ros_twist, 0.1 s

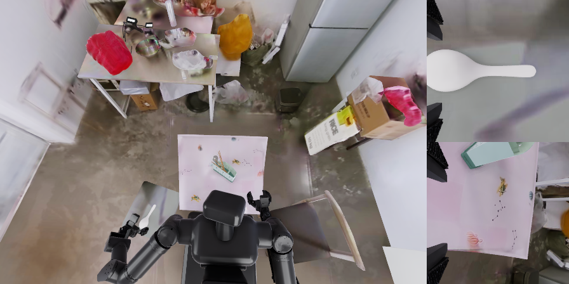R 264 -242 605, 81 9 -59, 14 -99 4, 82. L 12 586 447, 29 -13 -95, -41 -91 0, 82. Camera 30 36 1889, 43 3 -90, 4 -100 -1

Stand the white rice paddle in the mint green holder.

right_twist: {linear: {x: 0.000, y: 0.000, z: 0.000}, angular: {x: 0.00, y: 0.00, z: 0.00}}
right_gripper: {position: 0.082}
left_twist: {linear: {x: -0.001, y: -0.003, z: -0.023}, angular: {x: 0.00, y: 0.00, z: 0.00}}
left_gripper: {position: 0.082}
